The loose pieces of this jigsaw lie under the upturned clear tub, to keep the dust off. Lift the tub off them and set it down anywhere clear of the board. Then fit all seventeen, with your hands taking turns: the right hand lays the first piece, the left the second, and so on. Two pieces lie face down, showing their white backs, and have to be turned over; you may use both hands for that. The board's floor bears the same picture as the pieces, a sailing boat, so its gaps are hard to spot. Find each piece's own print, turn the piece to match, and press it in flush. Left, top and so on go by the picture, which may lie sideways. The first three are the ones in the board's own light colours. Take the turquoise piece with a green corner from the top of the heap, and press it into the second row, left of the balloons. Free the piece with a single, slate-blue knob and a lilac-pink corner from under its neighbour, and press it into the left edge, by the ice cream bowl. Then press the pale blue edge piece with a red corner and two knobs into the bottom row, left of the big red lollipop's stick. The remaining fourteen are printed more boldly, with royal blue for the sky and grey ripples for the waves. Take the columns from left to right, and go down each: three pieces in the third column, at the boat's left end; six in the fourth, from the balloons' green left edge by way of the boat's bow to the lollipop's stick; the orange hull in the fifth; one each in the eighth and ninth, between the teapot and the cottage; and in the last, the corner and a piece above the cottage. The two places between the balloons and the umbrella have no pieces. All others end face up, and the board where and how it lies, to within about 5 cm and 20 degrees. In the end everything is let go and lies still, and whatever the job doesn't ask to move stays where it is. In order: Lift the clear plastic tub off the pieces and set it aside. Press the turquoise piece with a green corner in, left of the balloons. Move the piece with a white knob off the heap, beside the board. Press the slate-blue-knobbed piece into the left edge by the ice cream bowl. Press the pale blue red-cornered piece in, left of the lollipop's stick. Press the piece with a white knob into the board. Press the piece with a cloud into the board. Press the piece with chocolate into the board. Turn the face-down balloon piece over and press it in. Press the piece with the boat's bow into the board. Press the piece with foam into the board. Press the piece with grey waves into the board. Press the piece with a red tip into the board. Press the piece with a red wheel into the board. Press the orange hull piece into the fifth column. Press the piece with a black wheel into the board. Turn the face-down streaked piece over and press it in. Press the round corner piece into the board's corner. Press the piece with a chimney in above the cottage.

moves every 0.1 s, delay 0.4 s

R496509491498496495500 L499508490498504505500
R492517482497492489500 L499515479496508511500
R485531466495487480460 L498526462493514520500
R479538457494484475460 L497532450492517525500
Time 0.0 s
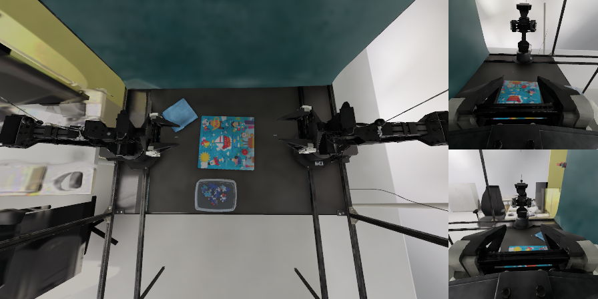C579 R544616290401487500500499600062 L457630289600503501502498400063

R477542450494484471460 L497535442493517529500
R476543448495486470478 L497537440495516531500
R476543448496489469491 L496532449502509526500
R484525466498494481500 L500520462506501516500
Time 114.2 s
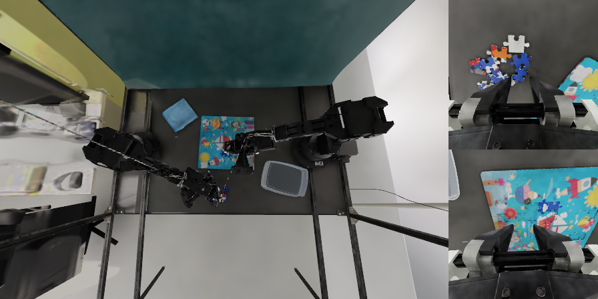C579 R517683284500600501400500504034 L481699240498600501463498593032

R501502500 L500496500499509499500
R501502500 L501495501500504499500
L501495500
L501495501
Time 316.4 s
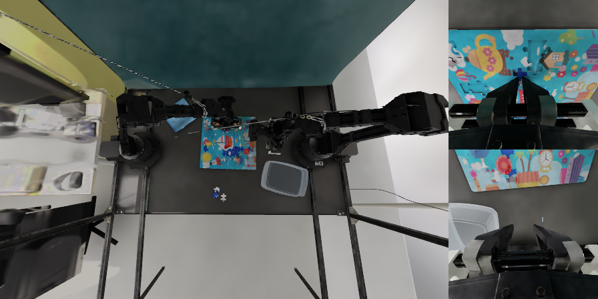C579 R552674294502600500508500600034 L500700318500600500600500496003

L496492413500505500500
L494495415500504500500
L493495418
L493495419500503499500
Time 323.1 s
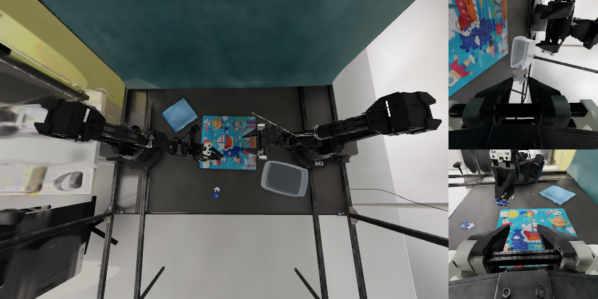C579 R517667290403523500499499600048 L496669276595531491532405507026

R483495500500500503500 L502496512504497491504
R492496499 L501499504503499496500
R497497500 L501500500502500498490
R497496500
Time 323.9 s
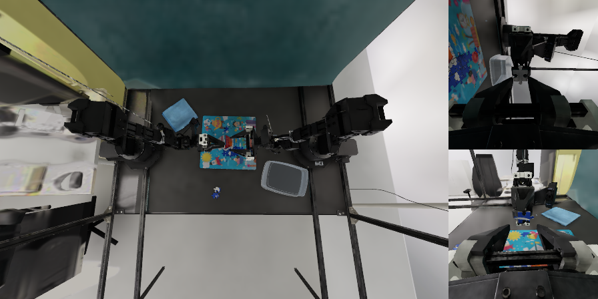C579 R504665289400502498498500600048 L498665288600500500500400502026

L501499498500500500504
R500498501
L501498500500500500490
L500498498
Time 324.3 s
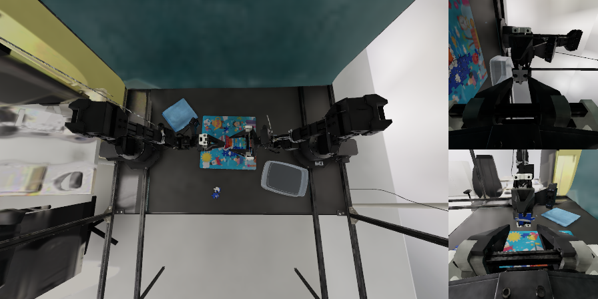C579 R503665289400502498498500600048 L498665289600500501500400500026

L500498499500500499504
hold
L500498499500500500490
hold
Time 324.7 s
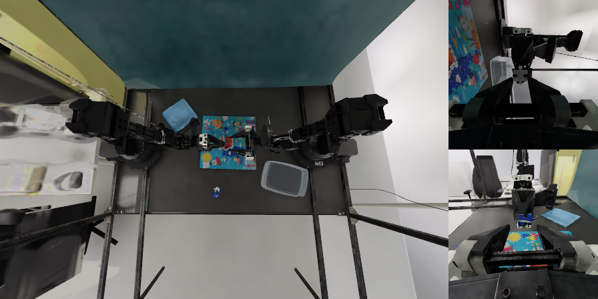C579 R503665289400501498498500600048 L499665289600500502500400501026

L500499499500500500504
hold
L500499500500500500490
hold
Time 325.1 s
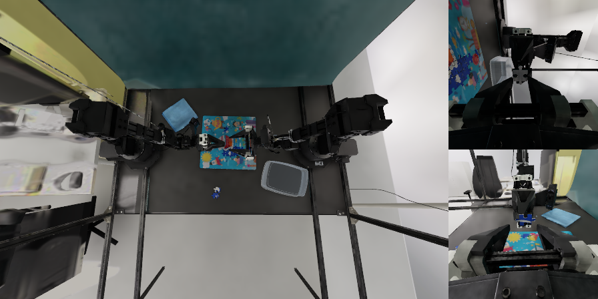C579 R503664289400501498498500600048 L499665289600500502500400501026

R494499502500500501500 L500499500500500500504
R487498504499501502500
R484499504 L500501500500500500490
R485501504
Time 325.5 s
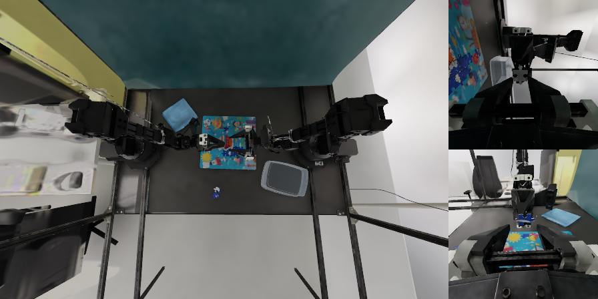C579 R503664289400501498498500600048 L499664289600500502500400501026

R490502503 L500501500500500500504
R495503503
R497503502 L500501500500500500490
R498502502
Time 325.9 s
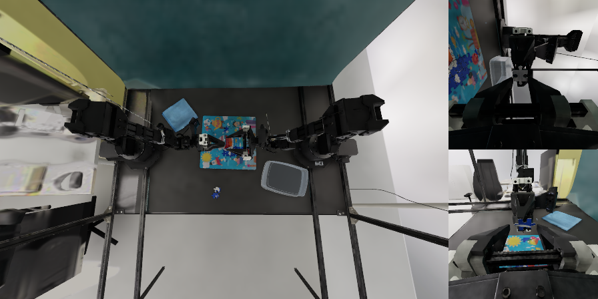C579 R500663290400499498498500600048 L499664289600500502500400501026

R498502502 L500501501500500500504
R499502502
R499501502 L500501500500500500490
hold
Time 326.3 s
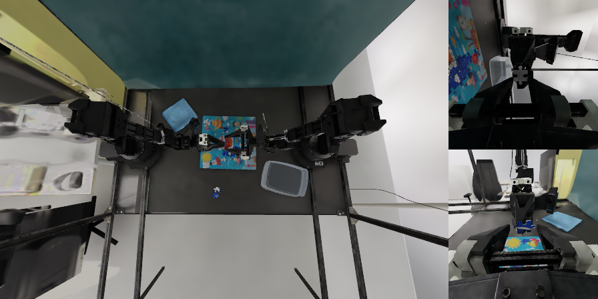C579 R498663290400499499499500600048 L499664289600500502500400501026

L500501500500500500504
hold
L500501500500500500490
R500500500501500500484
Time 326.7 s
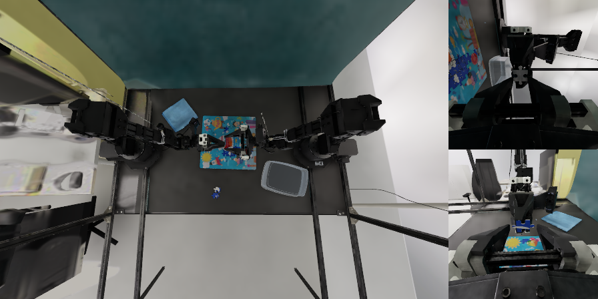C579 R498664290400499499499500600048 L499664289600500501500400500026

R500500500501500500484 L500500500500500500504
R500500500500500500491
R500500500500500500493 L500500500500500500490
R500499500500500500493
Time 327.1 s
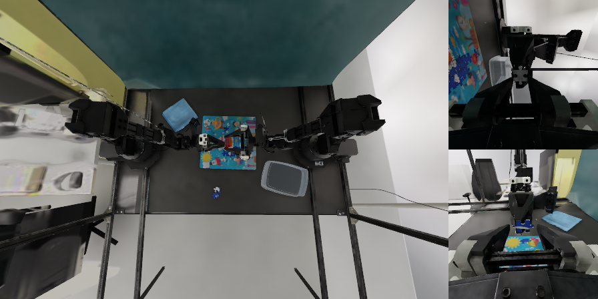C579 R498664290400499499499500600046 L499664289600500501499400500026

R500500500500500500493 L500500500500500500504
hold
L500500500500500500490
L500500500500500500514
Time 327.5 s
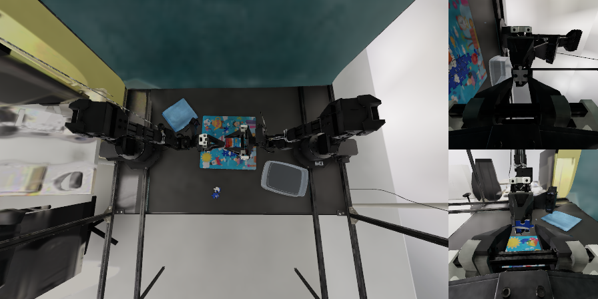C579 R498664290400499499499500600041 L499664289600499501499400500026

L500500500500500500511
L500500500500500500506
hold
hold
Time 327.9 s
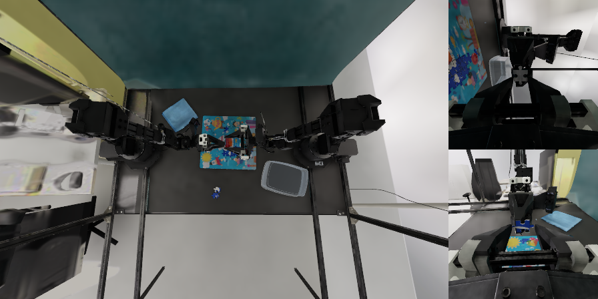C579 R498664290400499499499501600041 L499664289600499501499400500026

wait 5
R513502501501500497490 L486501500501500501500
R527504503501500495490 L473501499
R528514512502502479490 L468505490515504508500
R519514512502502479490 L478503491515504507500
R515522516503504469504 L480508484522506512500
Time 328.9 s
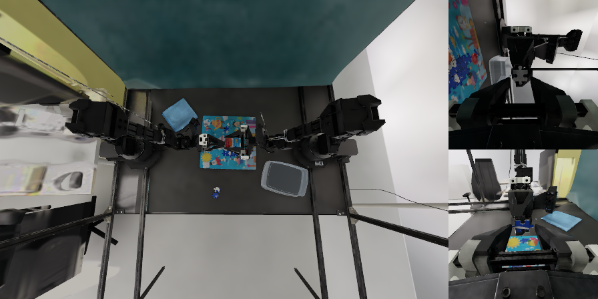C579 R498664290400500499499500600041 L498664289600500501500400500036

R512519511503503475500 L486507488516504510500
R509522516502503469490 L491509482523508513509
R504515514501503476490 L495508489517506509509
R504519521502504466490 L497510484524509513505
